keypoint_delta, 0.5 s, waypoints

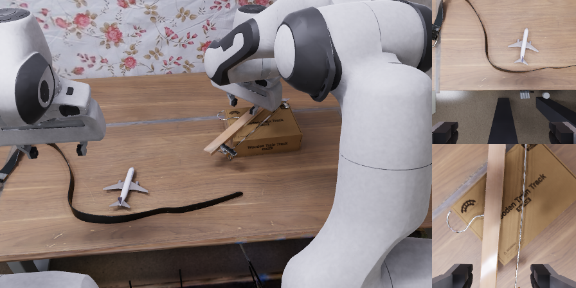R 77 708 894, -3 100 1, 82 3 -57, 50. L -304 562 569, 0 100 2, 100 0 9, 78. Camera 875, 0 69 72, 100 0 0

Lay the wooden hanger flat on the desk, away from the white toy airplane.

R488517530505503503507499490
